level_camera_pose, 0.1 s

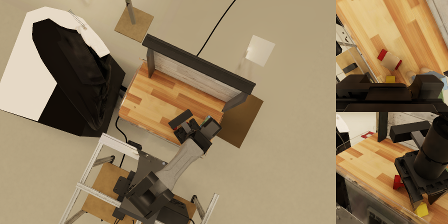R 101 1227 -1, -14 97 21, 82 0 57, 44. Camera 1251, 0 100 10, 100 0 0
R525807250486597521582500557044

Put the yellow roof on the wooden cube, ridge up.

R525807250486597521582500557042
